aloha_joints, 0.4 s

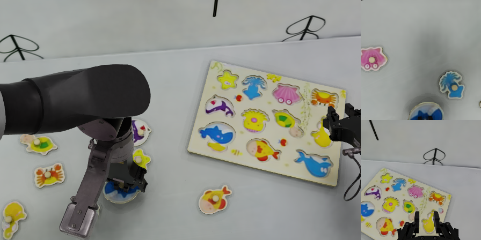R joints -10 34 2 -124 43 54 -14, 462 -256 158, 80 14 -58, 18 -98 1, 25. L joints -102 21 134 -89 13 -41 -44, 367 129 53, -13 4 -99, 27 96 0, 11. Camera 115 21 847, 44 0 -90, 0 -100 0
[-1.776, 0.363, 2.340, -1.559, 0.225, -0.710, -0.768, 0.16, -0.179, 0.587, 0.032, -2.170, 0.758, 0.946, -0.250, 0.35]

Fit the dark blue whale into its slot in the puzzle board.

[-1.736, 0.492, 2.283, -1.612, -0.190, -0.187, -0.948, 0.00, -0.179, 0.587, 0.032, -2.170, 0.758, 0.946, -0.250, 0.33]
